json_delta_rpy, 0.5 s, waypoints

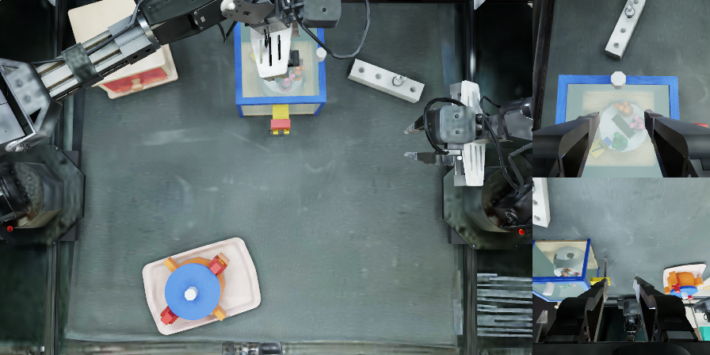R 91 -243 195, -2 62 -78, -100 -2 1, 29. L 250 -53 192, 1 -50 -86, -100 -4 1, 42. Camera 0 -2 870, 5 0 -100, 1 -100 0

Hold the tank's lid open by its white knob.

{"right": {"position": {"x": 0.1, "y": 0.0, "z": 0.1}, "rotation": {"roll": 0.0, "pitch": -0.1, "yaw": 0.0}, "grip": 0.48}, "left": {"position": {"x": -6.7, "y": 128.8, "z": 16.6}, "rotation": {"roll": -0.6, "pitch": -0.2, "yaw": 0.9}, "grip": 0.69}}
